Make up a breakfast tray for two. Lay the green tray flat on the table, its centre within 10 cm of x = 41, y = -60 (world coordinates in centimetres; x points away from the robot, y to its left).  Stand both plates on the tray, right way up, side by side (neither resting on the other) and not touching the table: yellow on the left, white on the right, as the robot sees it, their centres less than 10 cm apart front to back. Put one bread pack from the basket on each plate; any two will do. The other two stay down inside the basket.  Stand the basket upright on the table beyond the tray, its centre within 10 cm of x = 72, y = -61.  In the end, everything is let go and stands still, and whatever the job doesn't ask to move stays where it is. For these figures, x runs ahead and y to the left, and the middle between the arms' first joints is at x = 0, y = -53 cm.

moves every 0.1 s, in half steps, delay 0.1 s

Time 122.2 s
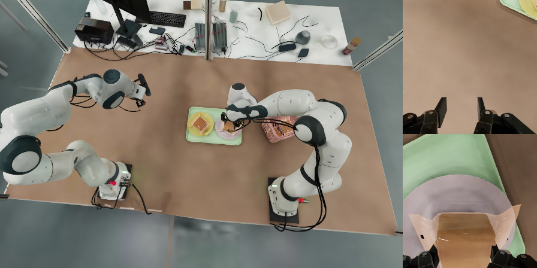C570 R553807375501597474586486452067e614667323 L415758401508597525543519412046e348650293

R489508506
R489508506
R490508504
R491508503
R494508500
R496508499
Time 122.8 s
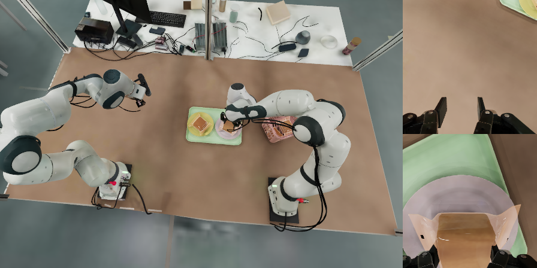C570 R552807376501597475587486452067e613667323 L415758401508597525543519412046e348650293

R496508499
R496508499497500500521
R496508499497500500521
R496508499497500500521
R496506499497500500513
